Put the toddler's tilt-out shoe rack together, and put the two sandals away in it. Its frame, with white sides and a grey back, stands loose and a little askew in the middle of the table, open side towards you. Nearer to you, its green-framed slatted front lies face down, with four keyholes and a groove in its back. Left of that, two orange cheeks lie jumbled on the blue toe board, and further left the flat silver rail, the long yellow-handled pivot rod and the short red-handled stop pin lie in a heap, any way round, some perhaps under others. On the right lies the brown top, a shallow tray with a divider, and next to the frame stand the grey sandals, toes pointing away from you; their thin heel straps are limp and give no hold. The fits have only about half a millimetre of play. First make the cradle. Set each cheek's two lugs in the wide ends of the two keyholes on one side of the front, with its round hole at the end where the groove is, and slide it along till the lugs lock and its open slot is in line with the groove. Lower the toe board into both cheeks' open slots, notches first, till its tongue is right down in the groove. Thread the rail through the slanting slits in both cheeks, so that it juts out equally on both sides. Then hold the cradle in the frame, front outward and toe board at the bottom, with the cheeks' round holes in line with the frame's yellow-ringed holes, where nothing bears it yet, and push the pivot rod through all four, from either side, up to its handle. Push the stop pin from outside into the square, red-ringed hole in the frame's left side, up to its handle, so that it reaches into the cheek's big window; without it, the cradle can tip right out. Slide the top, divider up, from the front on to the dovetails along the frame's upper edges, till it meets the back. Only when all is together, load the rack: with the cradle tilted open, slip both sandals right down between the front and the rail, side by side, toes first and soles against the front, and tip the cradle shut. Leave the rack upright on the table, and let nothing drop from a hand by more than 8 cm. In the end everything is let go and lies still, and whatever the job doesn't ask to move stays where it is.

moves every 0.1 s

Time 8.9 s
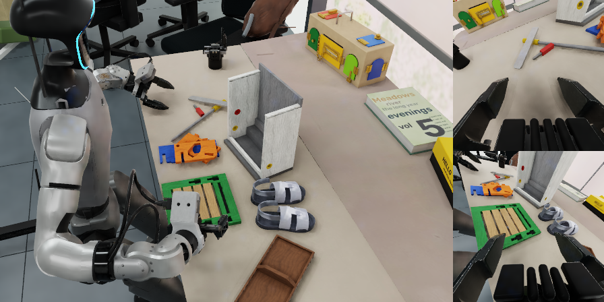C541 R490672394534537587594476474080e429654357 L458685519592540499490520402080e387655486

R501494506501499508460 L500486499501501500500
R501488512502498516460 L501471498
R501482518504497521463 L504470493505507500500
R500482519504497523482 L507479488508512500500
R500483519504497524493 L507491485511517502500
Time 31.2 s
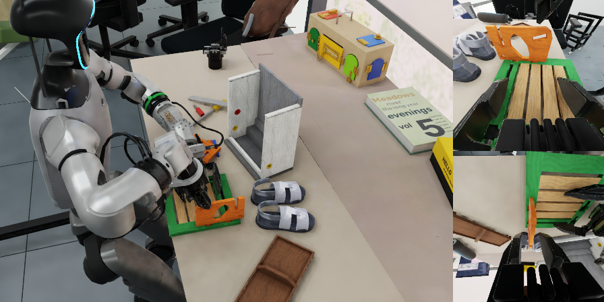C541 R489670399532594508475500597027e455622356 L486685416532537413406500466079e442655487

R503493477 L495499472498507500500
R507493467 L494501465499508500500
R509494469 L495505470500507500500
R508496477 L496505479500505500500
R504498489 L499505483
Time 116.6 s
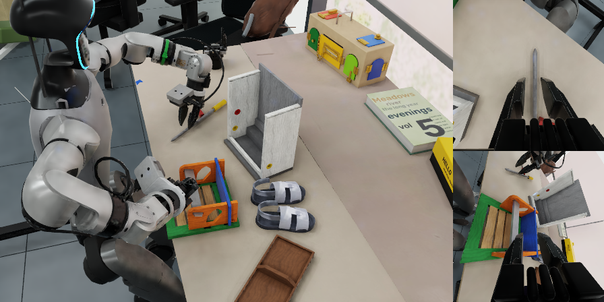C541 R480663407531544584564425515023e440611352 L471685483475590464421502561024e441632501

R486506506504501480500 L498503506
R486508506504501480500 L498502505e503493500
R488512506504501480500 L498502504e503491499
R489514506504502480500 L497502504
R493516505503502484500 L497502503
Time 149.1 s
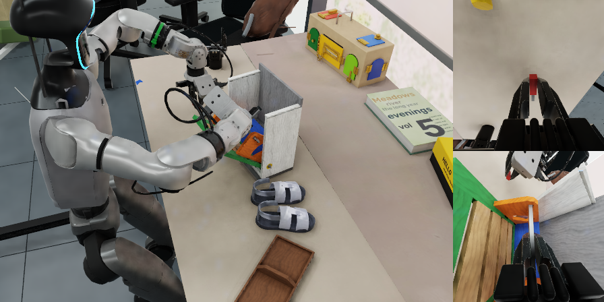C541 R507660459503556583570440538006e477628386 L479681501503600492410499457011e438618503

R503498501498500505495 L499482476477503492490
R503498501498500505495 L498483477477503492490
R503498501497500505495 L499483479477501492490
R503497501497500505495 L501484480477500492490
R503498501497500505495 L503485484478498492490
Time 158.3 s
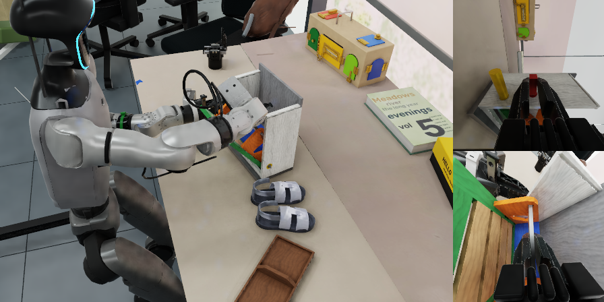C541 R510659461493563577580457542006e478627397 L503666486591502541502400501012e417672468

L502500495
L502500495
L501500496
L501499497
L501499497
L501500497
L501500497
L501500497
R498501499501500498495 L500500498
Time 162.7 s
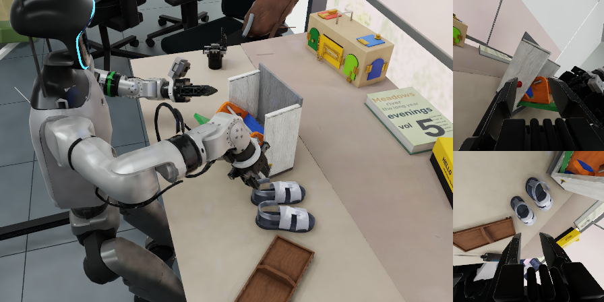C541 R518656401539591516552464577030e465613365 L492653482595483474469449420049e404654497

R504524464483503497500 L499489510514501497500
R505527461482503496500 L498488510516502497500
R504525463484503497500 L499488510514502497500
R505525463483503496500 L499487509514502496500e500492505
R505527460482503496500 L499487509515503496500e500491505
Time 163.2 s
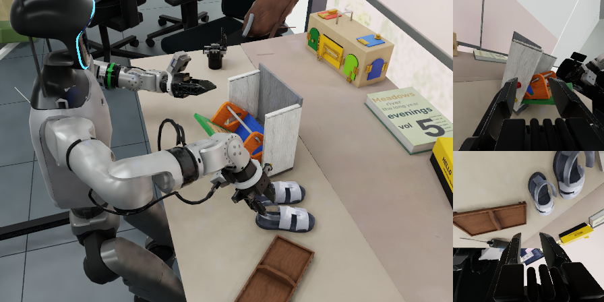C541 R521663389547588499550474582030e463615363 L491651481592487463461464415049e404650500

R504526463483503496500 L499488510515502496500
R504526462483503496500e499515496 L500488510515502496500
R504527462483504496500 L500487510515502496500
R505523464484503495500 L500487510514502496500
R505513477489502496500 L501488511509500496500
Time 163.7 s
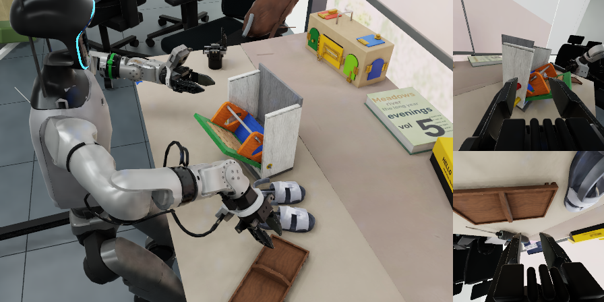C541 R524672376555581479550488586030e463620361 L489649480587495452452484414049e404645503

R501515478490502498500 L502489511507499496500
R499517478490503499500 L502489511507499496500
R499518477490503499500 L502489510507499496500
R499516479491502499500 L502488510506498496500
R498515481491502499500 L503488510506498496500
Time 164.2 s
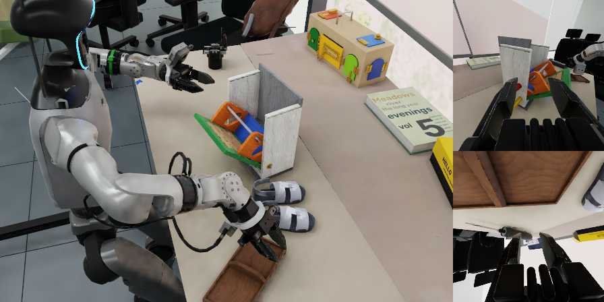C541 R526675370559576472550492586030e463622362 L489649480586497449449490415049e405643504

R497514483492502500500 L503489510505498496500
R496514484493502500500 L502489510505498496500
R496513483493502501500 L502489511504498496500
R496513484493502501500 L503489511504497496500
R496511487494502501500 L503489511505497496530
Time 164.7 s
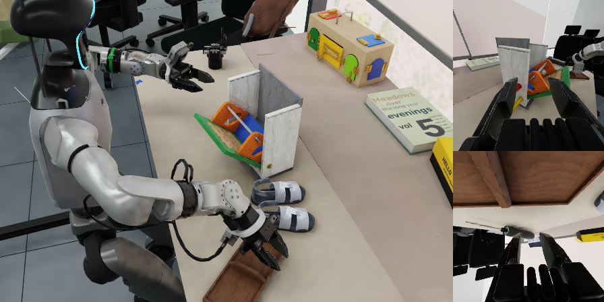C541 R527677367561573469550495586030e463623362 L488648480585499447447493416049e405642504

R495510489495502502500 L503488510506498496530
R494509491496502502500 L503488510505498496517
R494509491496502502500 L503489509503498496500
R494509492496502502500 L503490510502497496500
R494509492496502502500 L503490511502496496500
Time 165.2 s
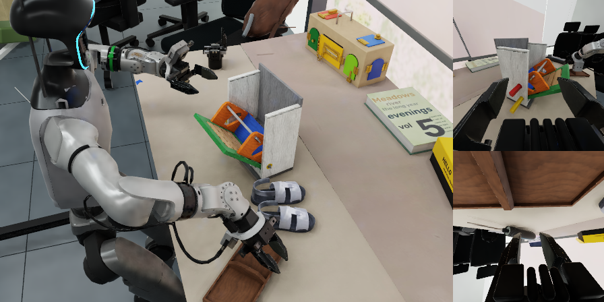C541 R527678366560573467551497586030e463624362 L488648480584501446446497416079e405641505

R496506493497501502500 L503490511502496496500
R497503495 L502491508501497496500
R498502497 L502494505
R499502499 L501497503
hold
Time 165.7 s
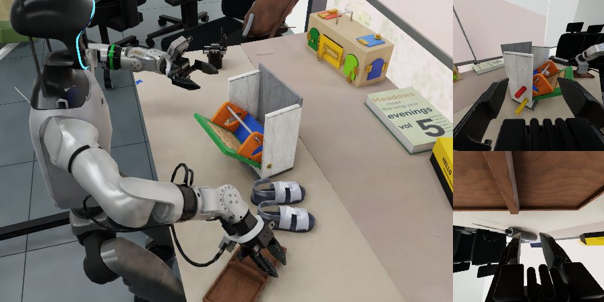C541 R526680365559573465551499586030e463624361 L489646482585498448448500415079e405641505

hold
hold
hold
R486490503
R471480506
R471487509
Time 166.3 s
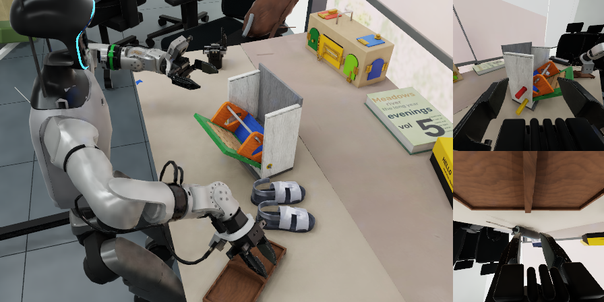C541 R519677364558573463553501585030e460622359 L489645483585498448448500415079e405641505

R481497512
R488505509
R490505503
R492504501
R493504500
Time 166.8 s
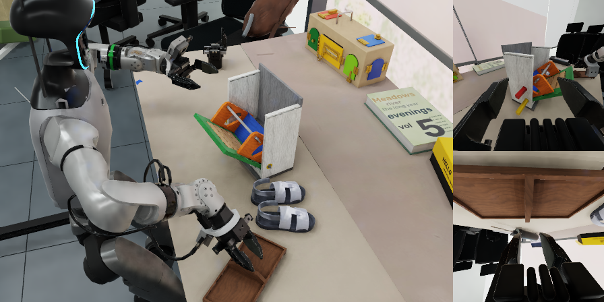C541 R514678367559573465551499586030e458621357 L489645483585498448448500415079e405641505

R493504500
R493504501500499500500
R493503501
R495502500
R497501500
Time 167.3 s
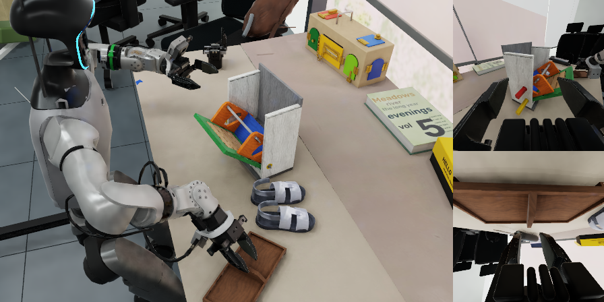C541 R512680368559573466550500586030e457622357 L489645483585498448448500415079e405641505

hold
hold
hold
R498505500
R497509502500501499500
R498507502
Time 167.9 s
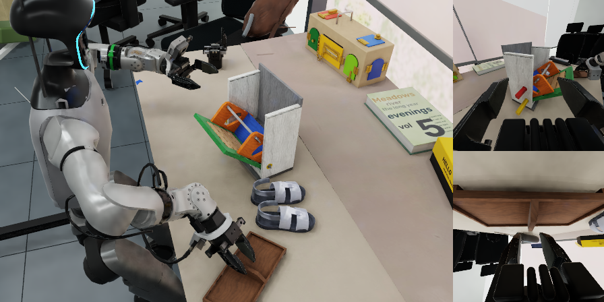C541 R511681368559573465551500586030e457623357 L489645483585498448448500415079e405641505

R500506502
R500507501
R500509501
R500508500
R501508501
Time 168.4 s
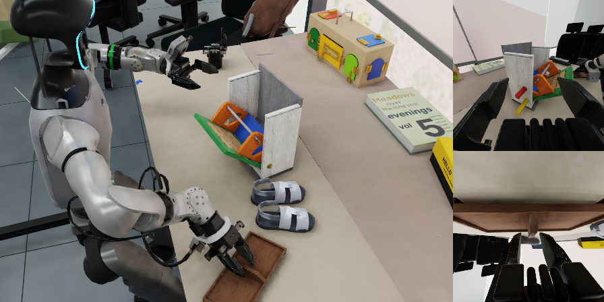C541 R511685368559572465551499586030e458625357 L489645483585498448448500415079e405641505

R501508501
R501505501
R500503500
hold
hold
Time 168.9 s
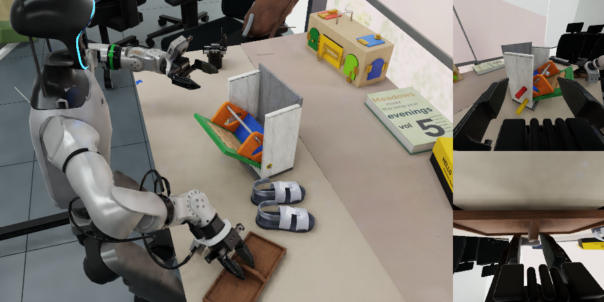C541 R511686368559572465552499586030e459626358 L489645483585498448448500415079e405641505

hold
hold
hold
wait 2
R500500501500500500470
R500500500500500500470
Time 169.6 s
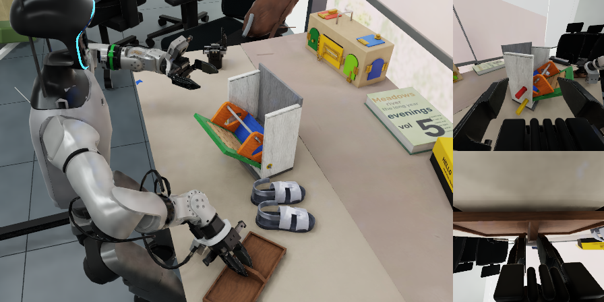C541 R511686368560572465551499586011e459626358 L489645483585498448448500415079e405641505

R500500500500500500485
R500500500500500500493
R500499500500500500493
R500499500500500500493
R499484501
R499468501501499500493
R494454511508496499493
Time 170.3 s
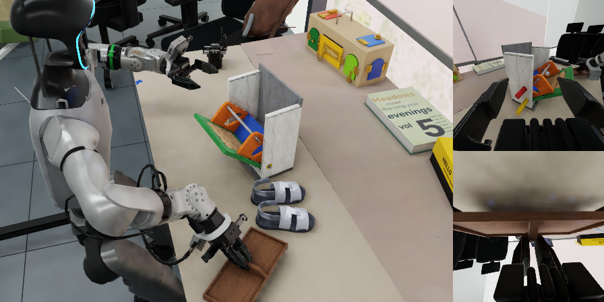C541 R511681367561571465551499586008e457623357 L489645483585498448448500415079e405641505

R488452520514493500493
R485454530516490500493
R485456537517488500493
R486463544514486501493
R488468548511484501493
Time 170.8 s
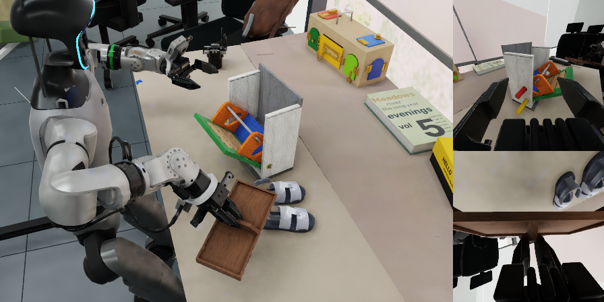C541 R506660377565575487540481589008e445612353 L489645483585498448448500415079e405641505

R491479549507484502493
R494485544504486501493
R496489541502487501493
R496488540501487500493
R496488541500487500493
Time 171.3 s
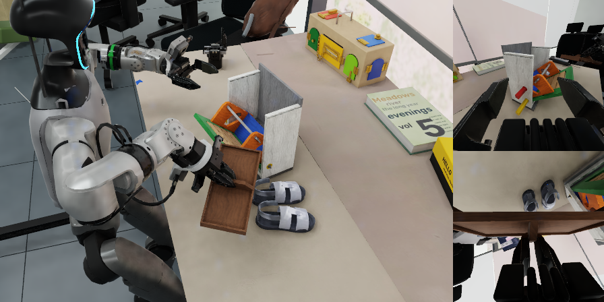C541 R504653397565576506519476595008e451612355 L489645483585498448448500415079e405641505

R496489539500487500493
R496489538499487500493
R496487537498487499493e525507516
R495488534498488499493e523507516
R496484534498488497493
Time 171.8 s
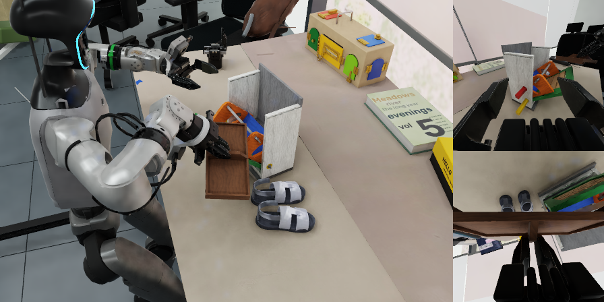C541 R501650414562577518498479598008e462614362 L489645483585498448448500415079e405641505

R496482535496487496493
R495485530496488497493
R494486529495489497493
R493485532495487497493
R493487529496488497493
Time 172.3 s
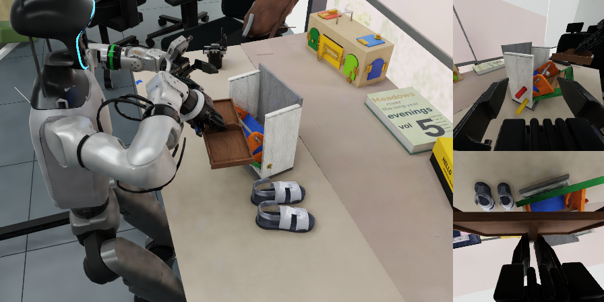C541 R499643431562574526475487596008e470612373 L489645483585498448448500415079e405641505

R494488526495489497493
R493487529495488497493
R494487528495489497493e504483523
R498490522496492498493e501483518
R499493519496493499493
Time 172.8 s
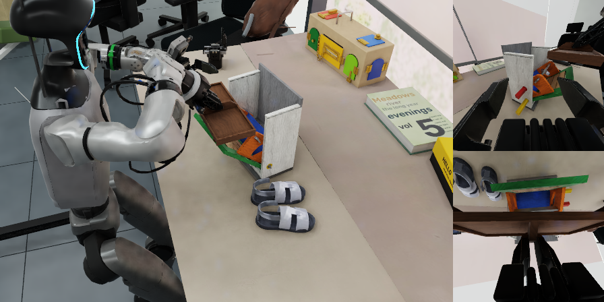C541 R497638442562572531459496591008e473607382 L489645483585498448448500415079e405641505

R499495517497494500493
R500494514498495500493
R500494511499496500493
R502495508
R504496507
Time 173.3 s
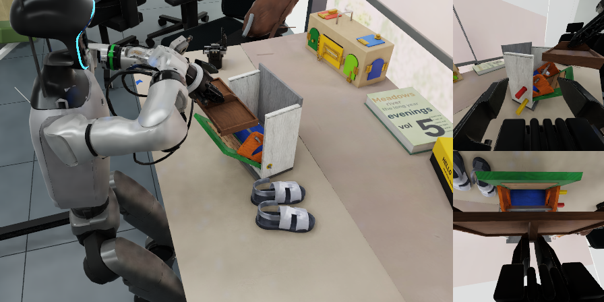C541 R498637447560573532454499589008e474605387 L489645483585498448448500415079e405641505

R506496506
R506496506
R507495506
R505494505e498493503
R502494503e497493502
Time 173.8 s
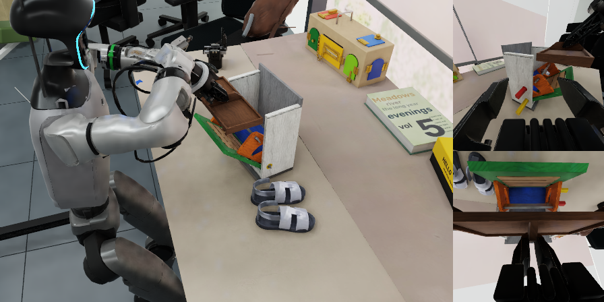C541 R500637448559574532453499588008e474605388 L489645483585498448448500415079e405641505

R500496502
R500497501
R499496502
R499495502
R500496502
